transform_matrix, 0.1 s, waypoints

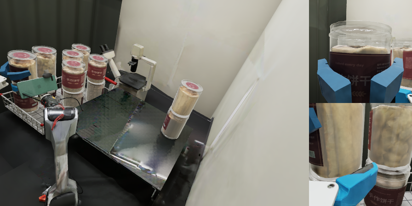R 280 270 232, 21 98 -2, 98 -21 -1, 120. L 263 295 312, 94 2 34, 1 -100 4, 119. Camera -252 -529 800, 84 21 -51, 39 -87 29
right matrix: 0.013 0.978 0.207 0.280 0.014 -0.207 0.978 0.270 1.000 -0.009 -0.017 0.232; gripper: 0.120
left matrix: -0.344 0.009 0.939 0.263 0.031 -0.999 0.021 0.295 0.938 0.037 0.343 0.312; gripper: 0.119

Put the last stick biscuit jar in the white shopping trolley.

right matrix: 0.015 0.980 0.201 0.281 0.029 -0.201 0.979 0.220 0.999 -0.008 -0.031 0.237
left matrix: -0.375 -0.004 0.927 0.256 0.046 -0.999 0.014 0.293 0.926 0.048 0.375 0.324; gripper: 0.120
